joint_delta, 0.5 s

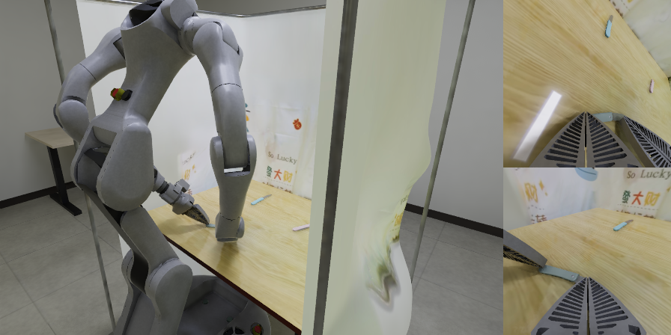R joints -81 -37 -44 -75 8 30 -6, 189 -48 21, 62 58 -53, 68 -73 -1, 0. L joints 107 6 7 -104 -39 16 -7, 162 66 23, 56 -39 -73, 23 -77 59, 0. Camera -609 -835 702, 72 60 -34, 64 -77 0

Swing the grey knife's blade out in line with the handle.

R502501501498503494499500 L501500501501503502506500
